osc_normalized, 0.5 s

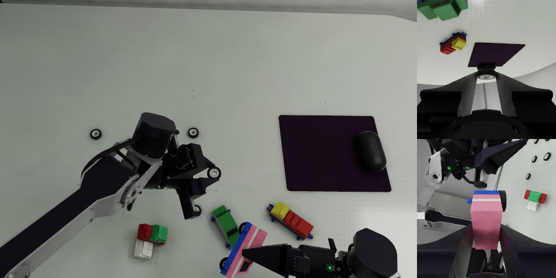R 159 -51 210, 13 99 -9, 24 -12 -96, 31. L 313 19 179, 30 -67 -68, 94 31 11, 27. Camera 23 16 885, 46 2 -89, 5 -100 1

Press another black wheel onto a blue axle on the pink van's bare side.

[0.000, 0.000, 0.000, 0.000, 0.000, 0.000, 0.62, -0.485, -0.019, 0.414, -0.036, -0.149, -0.398, 0.68]
